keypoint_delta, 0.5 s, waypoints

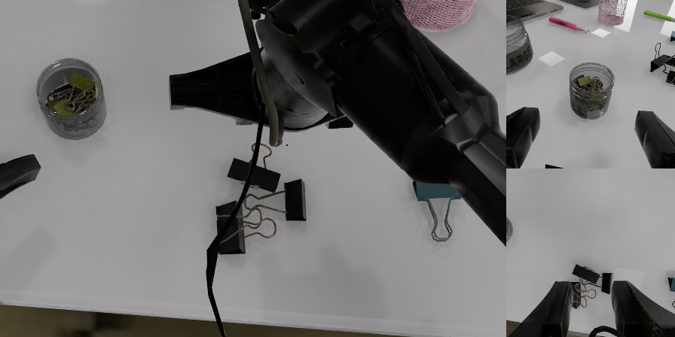R 53 726 306, -7 98 20, 99 5 9, 30. L -164 794 317, 78 40 48, 53 -1 -85, 77. Camera 853, 5 94 33, 100 -5 0

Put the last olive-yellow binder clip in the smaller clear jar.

R505506499509505495518500496 L489489492502499494498500502
